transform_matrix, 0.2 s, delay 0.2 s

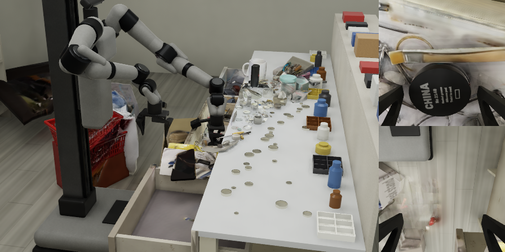R 294 -188 -37, -4 -1 -100, 100 -1 -4, 89. L 506 14 -151, -3 -1 -100, -23 97 0, 83. Camera 802 -1968 775, -19 90 -39, 98 20 0
right matrix: 0.014 0.999 -0.039 0.294 1.000 -0.015 -0.009 -0.188 -0.009 -0.038 -0.999 -0.037; gripper: 0.089
left matrix: -0.973 -0.229 -0.028 0.506 -0.229 0.973 -0.007 0.014 0.029 0.000 -1.000 -0.151; gripper: 0.083

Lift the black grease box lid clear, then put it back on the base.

left matrix: -0.973 -0.229 -0.029 0.505 -0.229 0.973 -0.007 0.014 0.030 0.000 -1.000 -0.119
